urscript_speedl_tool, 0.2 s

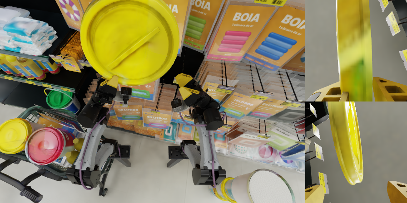R 105 404 296, -78 -62 14, 7 -31 -95, 65. L -115 386 312, 59 -78 20, -7 20 98, 21. Camera 1838, 2 87 49, 100 -2 0

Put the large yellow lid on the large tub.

speedl(in_tool([0.000, 0.003, -0.001, 0.00, 0.00, 0.00]), a=5) # right
rq_move(77) # right
speedl(in_tool([0.001, 0.005, 0.003, -0.02, 0.02, -0.01]), a=5) # left
rq_move(255) # left
